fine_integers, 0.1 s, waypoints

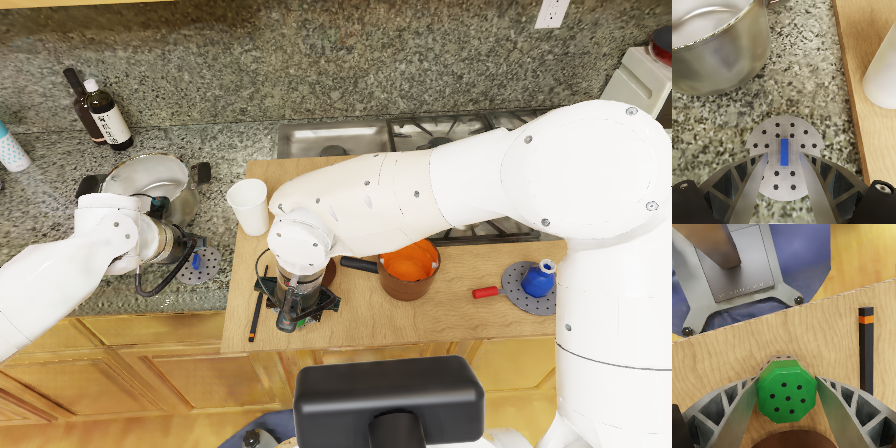R 344 105 50, 6 16 -99, 25 95 16, 44. L 491 332 71, 55 0 -83, 0 -100 0, 26. Camera -21 27 722, 65 -1 -76, -4 -100 -3
34388,10461,4953,3946,30708,2522,4391,49061,33250,7147,-30059,-49,-9042,2577

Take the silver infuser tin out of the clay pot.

34285,10570,4942,3982,30653,2535,5702,49041,33194,7125,-30074,-6,-9010,2652
